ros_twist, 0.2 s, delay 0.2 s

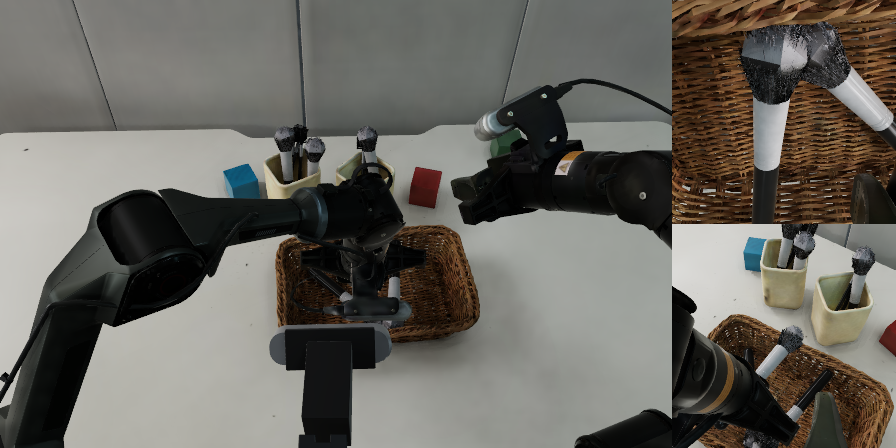R 263 -177 338, 66 45 -60, 56 -83 0, 50. L 292 -49 114, 30 1 -96, 2 100 1, 17. Camera -240 -1 834, 66 -2 -75, -3 -100 0

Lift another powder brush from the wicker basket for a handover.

right_twist: {linear: {x: 0.000, y: 0.000, z: 0.000}, angular: {x: 0.00, y: 0.00, z: 0.00}}
right_gripper: {position: 0.050}
left_twist: {linear: {x: 0.001, y: 0.001, z: 0.002}, angular: {x: 0.00, y: 0.00, z: 0.00}}
left_gripper: {position: 0.000}
